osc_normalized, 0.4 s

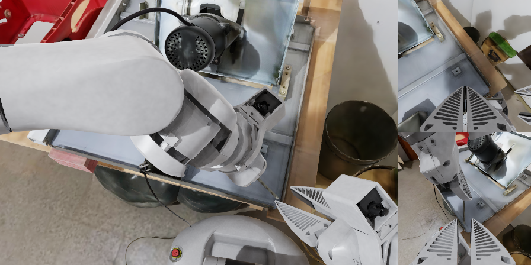R 369 -57 298, 43 47 -77, 75 -67 1, 28. L 445 11 262, 26 -22 -94, -64 -76 0, 3. Camera 230 29 827, 42 15 -90, 17 -98 -9

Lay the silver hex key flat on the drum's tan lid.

[0.029, 0.030, -0.054, 0.000, 0.006, 0.000, 0.50, -0.007, -0.015, -0.006, -0.007, 0.005, 0.002, 1.00]
